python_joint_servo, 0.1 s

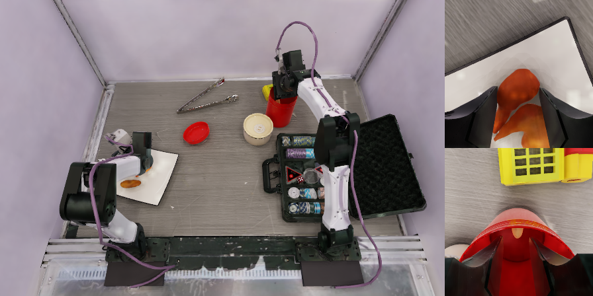R joints 10 131 117 -37 0 0, 563 -200 119, 62 12 -78, 18 -98 0, 29. L joints -4 91 35 0 -39 -41, 319 371 34, 48 60 -64, 77 -64 -2, 45. Camera -167 5 971, 50 2 -87, 0 -100 -3
right.servo_j([0.180, 2.283, 2.039, -0.641, 0.007, -0.004])
right.gripper.move(0.029)
left.servo_j([-0.071, 1.585, 0.616, -0.007, -0.681, -0.718])
left.gripper.move(0.045)

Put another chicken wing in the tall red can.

right.servo_j([0.182, 2.199, 2.173, -0.816, 0.006, -0.003])
left.servo_j([-0.085, 1.430, 0.721, -0.212, -0.627, -0.671])
left.gripper.move(0.000)
